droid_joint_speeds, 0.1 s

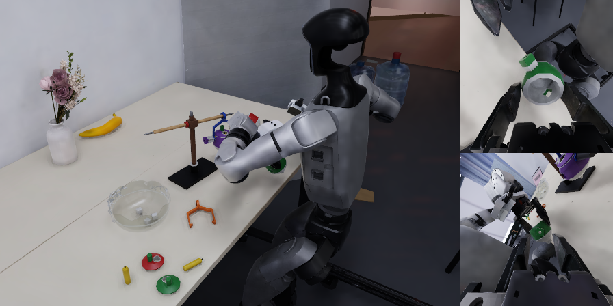R joints 25 -51 -15 -31 79 51 42, 152 -102 121, 34 91 -23, 47 -38 -80, 36. L joints -58 40 -58 -24 -15 39 -73, 155 -14 83, -40 -46 -80, -80 59 6, 60. Camera -264 889 718, 46 -72 -52, -84 -54 0

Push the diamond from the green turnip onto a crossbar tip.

[-0.13, -0.09, 0.07, -0.04, 0.01, 0.10, -0.12, 0.59, 0.00, 0.00, 0.00, 0.00, 0.00, 0.00, 0.00, 0.48]
